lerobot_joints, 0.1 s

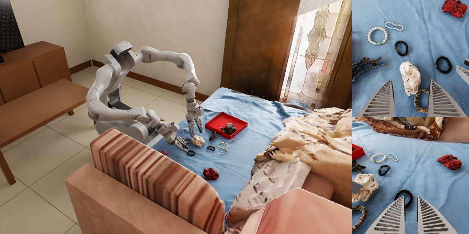R joints 12 -65 -84 -118 94 -24 -35, 630 -134 70, 69 26 -68, 35 -94 0, 27. L joints -37 30 95 -81 -144 43 55, 619 26 93, 32 -15 -94, -22 -97 8, 81. Camera 1319 -1300 1257, -46 69 -56, 83 55 0
{"right_j1.pos": 12.5, "right_j2.pos": -65.3, "right_j3.pos": -84.2, "right_j4.pos": -117.5, "right_j5.pos": 94.0, "right_j6.pos": -24.1, "right_j7.pos": -35.3, "right_grip.pos": 22, "left_j1.pos": -37.4, "left_j2.pos": 30.4, "left_j3.pos": 95.3, "left_j4.pos": -80.5, "left_j5.pos": -143.6, "left_j6.pos": 42.6, "left_j7.pos": 54.5, "left_grip.pos": 68}

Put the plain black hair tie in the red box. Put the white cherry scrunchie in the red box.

{"right_j1.pos": 12.4, "right_j2.pos": -65.0, "right_j3.pos": -84.2, "right_j4.pos": -117.3, "right_j5.pos": 94.0, "right_j6.pos": -24.1, "right_j7.pos": -35.4, "right_grip.pos": 22, "left_j1.pos": -37.4, "left_j2.pos": 30.4, "left_j3.pos": 95.5, "left_j4.pos": -80.6, "left_j5.pos": -143.7, "left_j6.pos": 42.3, "left_j7.pos": 54.5, "left_grip.pos": 67}
